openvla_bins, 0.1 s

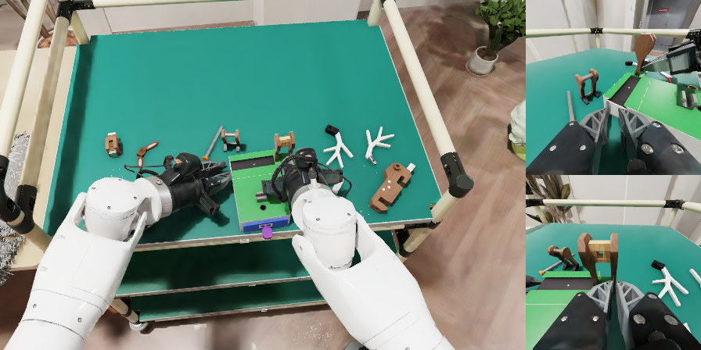R 55 -37 827, -16 -48 86, 98 -15 10, 7. L -79 -5 834, 66 -26 71, 67 64 -38, 15. Camera 746, 1 -51 -86

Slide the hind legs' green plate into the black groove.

125 128 128 128 128 128 0 128 128 128 128 128 128 45
